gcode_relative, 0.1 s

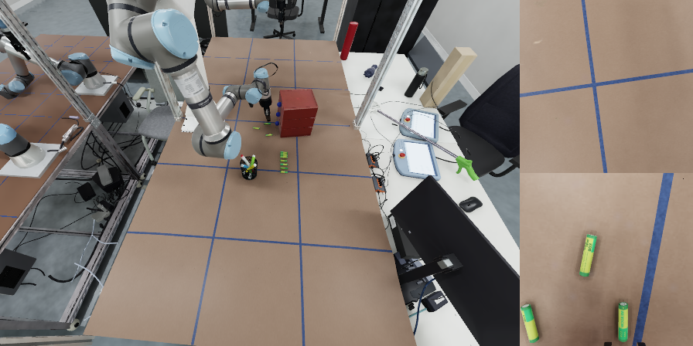R 414 -28 53, 17 2 -99, -12 99 0, 26. L 479 746 289, 12 2 -99, -17 -99 -4, 88. Camera 431 -1133 1009, -4 58 -82, 100 6 0

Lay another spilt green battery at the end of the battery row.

T1 G91 G1 X-2.2 Y0.5 Z-5.5 A0.0 B0.0 C0.0 S26.0
